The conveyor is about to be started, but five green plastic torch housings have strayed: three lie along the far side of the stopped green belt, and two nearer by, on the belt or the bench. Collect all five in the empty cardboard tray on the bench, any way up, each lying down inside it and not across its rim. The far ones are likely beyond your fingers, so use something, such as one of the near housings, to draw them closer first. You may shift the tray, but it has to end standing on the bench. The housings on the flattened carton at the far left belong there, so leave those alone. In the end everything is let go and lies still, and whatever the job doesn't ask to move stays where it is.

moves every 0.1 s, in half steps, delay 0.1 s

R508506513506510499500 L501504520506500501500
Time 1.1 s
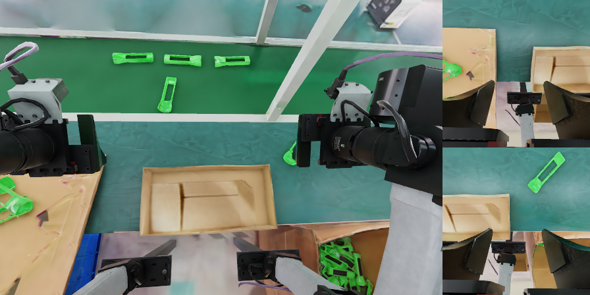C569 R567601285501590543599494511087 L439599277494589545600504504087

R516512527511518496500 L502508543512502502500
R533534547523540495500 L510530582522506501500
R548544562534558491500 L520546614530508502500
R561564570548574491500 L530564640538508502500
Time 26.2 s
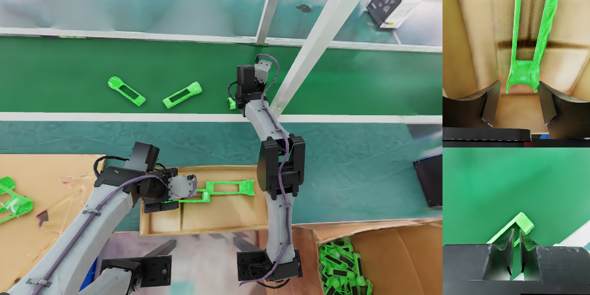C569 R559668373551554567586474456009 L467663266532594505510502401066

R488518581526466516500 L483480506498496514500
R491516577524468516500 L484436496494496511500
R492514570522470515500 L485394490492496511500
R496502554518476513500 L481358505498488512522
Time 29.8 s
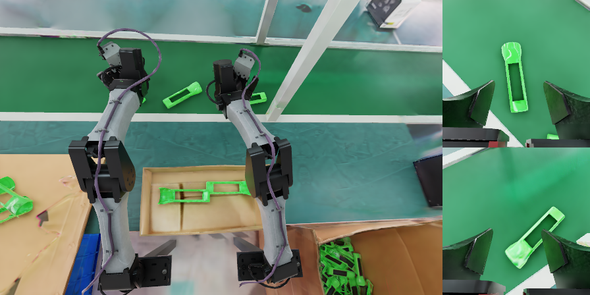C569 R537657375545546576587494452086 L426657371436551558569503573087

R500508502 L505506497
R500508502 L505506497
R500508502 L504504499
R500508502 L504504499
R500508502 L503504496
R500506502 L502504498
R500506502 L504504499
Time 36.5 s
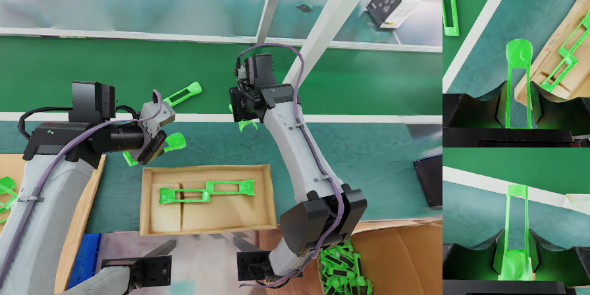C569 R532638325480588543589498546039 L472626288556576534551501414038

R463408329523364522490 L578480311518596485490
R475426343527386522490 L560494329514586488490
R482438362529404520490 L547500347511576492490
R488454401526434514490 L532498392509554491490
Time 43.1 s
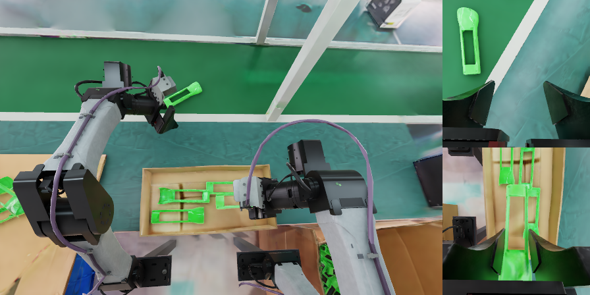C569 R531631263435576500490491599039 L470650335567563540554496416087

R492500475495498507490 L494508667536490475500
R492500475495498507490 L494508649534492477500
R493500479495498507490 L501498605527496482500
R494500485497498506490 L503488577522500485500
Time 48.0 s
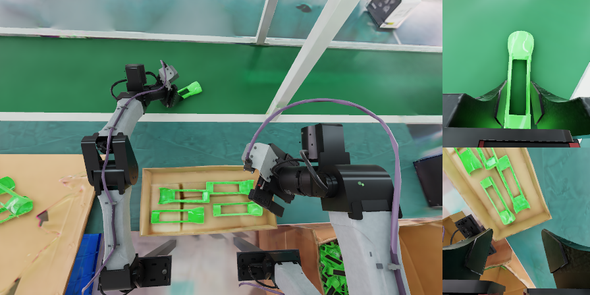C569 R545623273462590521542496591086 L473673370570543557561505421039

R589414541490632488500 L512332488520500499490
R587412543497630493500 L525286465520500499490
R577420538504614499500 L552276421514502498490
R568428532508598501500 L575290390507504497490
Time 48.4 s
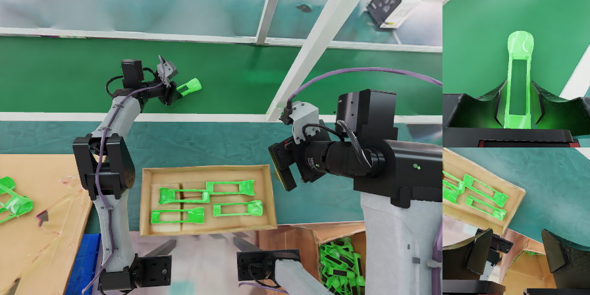C569 R559610282485592536587495549086 L473661367569543559562507422039

R548448519508570501500 L591340360499506496490
R533462511506548501500 L591382350492504497490
R520478501504528501500 L584418343488504498490
R514484498502516500500 L578424344492502499490
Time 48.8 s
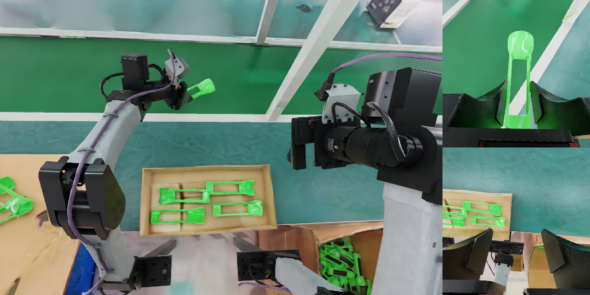C569 R565602285497591542598495518086 L487641346571544555559505419039

R510488497502510498500 L574426341496502499490
R508486497502508498500 L575424337500504500490
R506486499502506498500 L575428337504506501490
R506486499502504498500 L572436339506506499490
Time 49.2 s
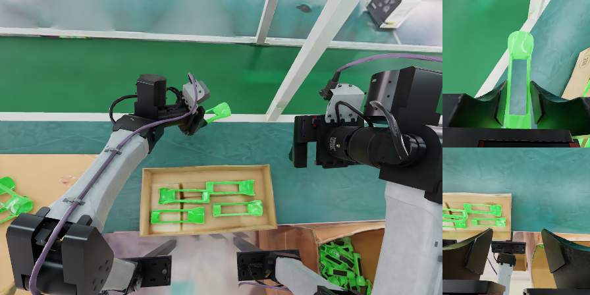C569 R566602285498591542599495514086 L501635320572549548555502416039

R506490499 L569452336504508501490
R504496499 L564464338504508501490
L560476337502510502490
L554488336499510504490
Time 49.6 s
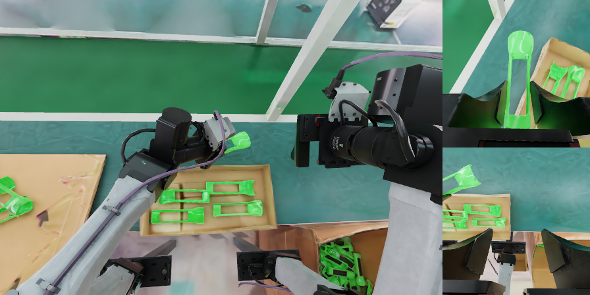C569 R566601285499590543599495513086 L514631293575551542547503412039

L544494351499510506490
L534500366499510506490
L518498406499506504490
L508496434500504502490
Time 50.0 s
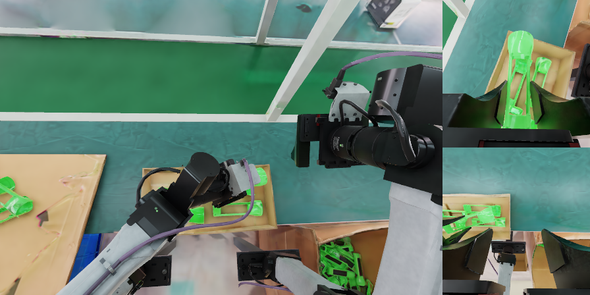C569 R566601285500590543599495513086 L524633268577555532536505407039

L499490467
L494486483
L492482489503496494490
L493478491503498492490
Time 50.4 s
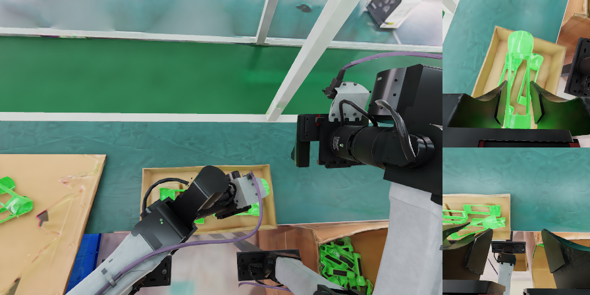C569 R566601285500590543599495513086 L525634263575558530534505406039

L494478489503498492490
L496476489503498492490
L497478492503500492490
L499486496
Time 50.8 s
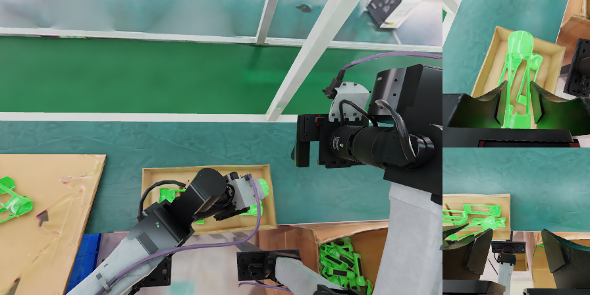C569 R566601285500590543599495513086 L524633262576557531535505406039

hold
hold
hold
L502496500
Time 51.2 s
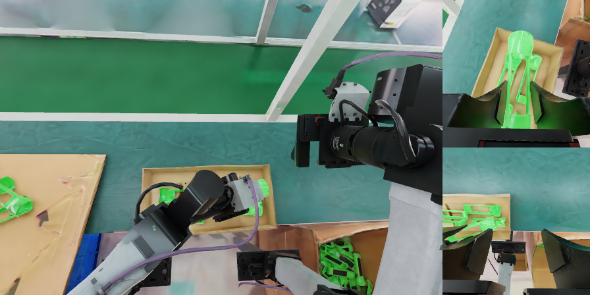C569 R566601285500590543599495513086 L524632262577556532535505407039

L502498500
hold
hold
L502496500
L504496501
L504496499
L504498501
L502498500
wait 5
L504504513503492496490
L507512521505486495490
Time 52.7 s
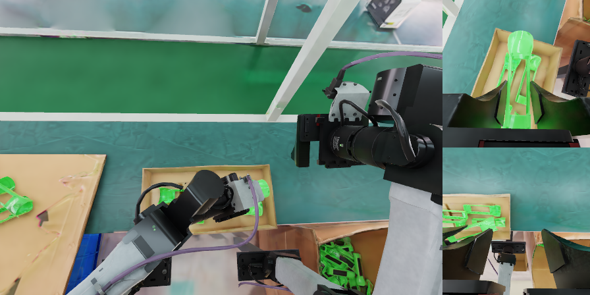C569 R566601285500590543599495513086 L524632262577555531535504406039

L513540522505478495490
L519562523505472497490
L519586519504478499490
L515598520504484501490
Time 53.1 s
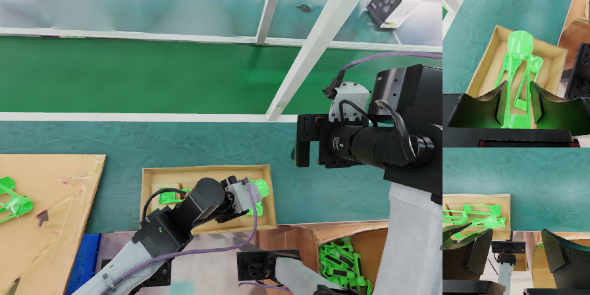C569 R566601285500590543599495513086 L526641261576554536540504409039

L505590521504488501490
L503574519504490501490
L504552515504492501490
L500542512504492503490
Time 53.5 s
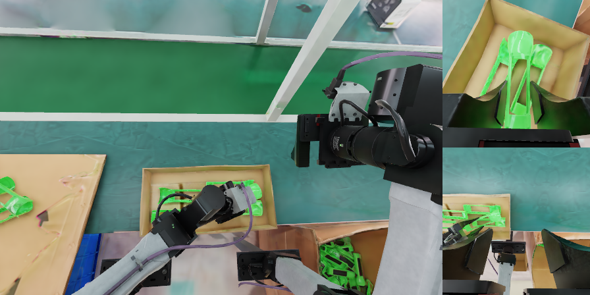C569 R566601285500590543599495513086 L525655261574556537543503410039

L498526512504494503515
L499516510504494503515
L501510510502494502513
L499514508501494504500
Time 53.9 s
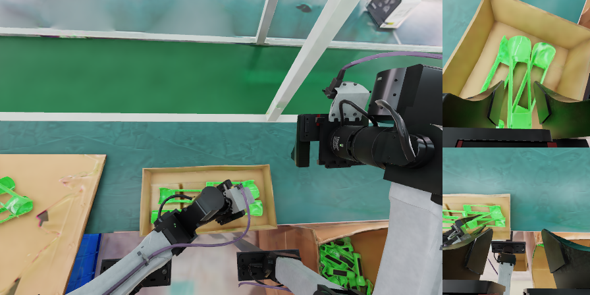C569 R566601285500590543599495513086 L526657262575555538543503410052

L495516507499494506500
L495518505499494506500
L495516505499494506500
L497510504499496504500
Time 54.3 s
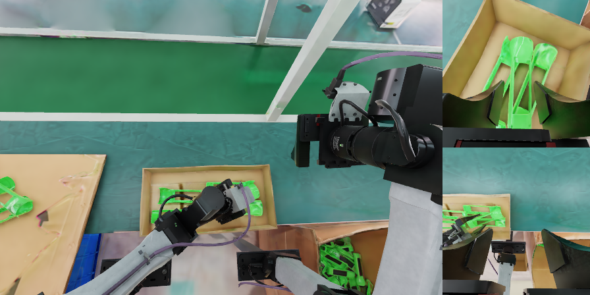C569 R566601285500590543599495513086 L526658262574556539544504410052

L498506502
L493496495497500506500
L488488488493500509500
L482450483490500513500
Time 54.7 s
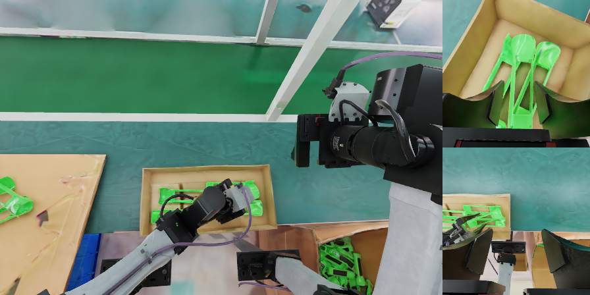C569 R566601285500590543599495513086 L525660262572558539545504411052

L480406483490500513500
L478346483495502505535
L463326474495502503535
L450344468495502505522
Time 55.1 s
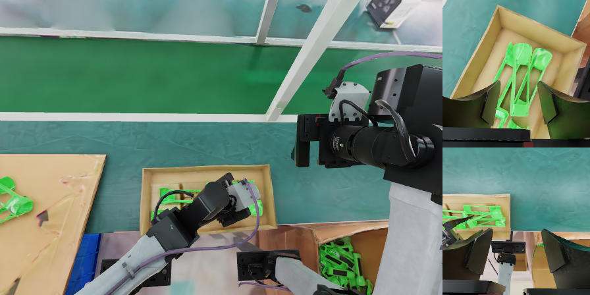C569 R566601285500590543599495513086 L525643262571558540546505411076

L444368466493502505500
L452410471493502505500
L463436478495504503500
L473466480495506503500
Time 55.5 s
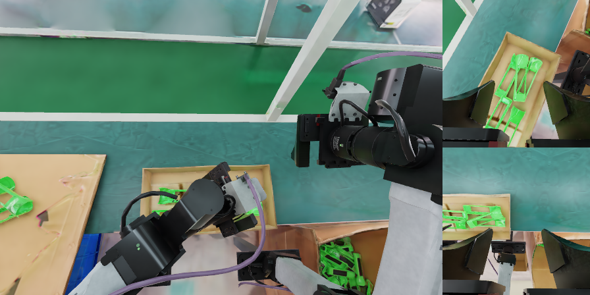C569 R566601285500590543599495513086 L521621261572555542547505412087

L480476483495506503500
L484478486498506502500
L488474488500506500500
L489474490500506498500
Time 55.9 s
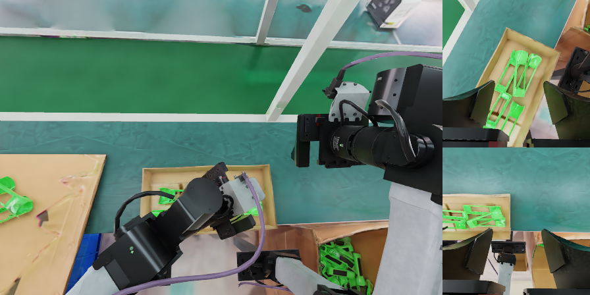C569 R566601285500590543599495513086 L520621260571558541547504412087

L489474490500506498500
L491476491502506498500
L493484491
L497494493
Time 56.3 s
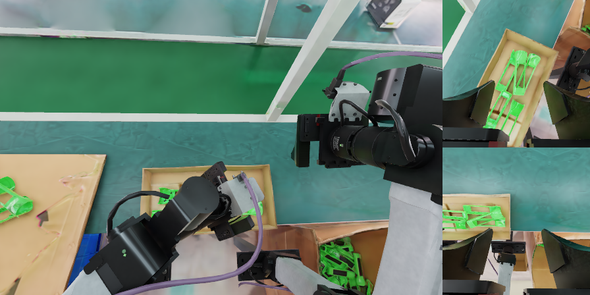C569 R566601285500590543599495513086 L518618259572557540546504411087

hold
hold
hold
hold
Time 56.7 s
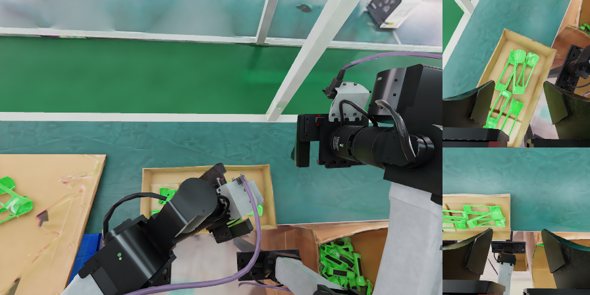C569 R566601285500590543599495513086 L518618258572557539544505410087

hold
hold
hold
hold
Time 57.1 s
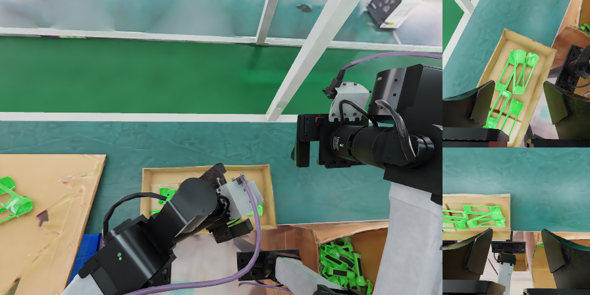C569 R566601285500590543599495512086 L518618258572557539544505410087

hold
hold
hold
hold
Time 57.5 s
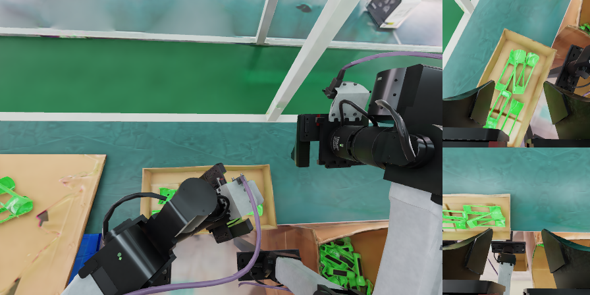C569 R566601285500590543599495512086 L518618258572557539544505410087

hold
hold
hold
hold
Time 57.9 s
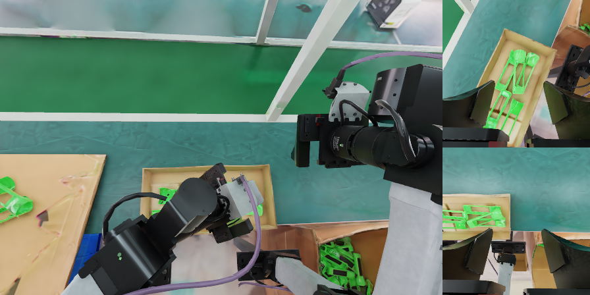C569 R566601285500590543599495512086 L518618258572557539544505410087

done
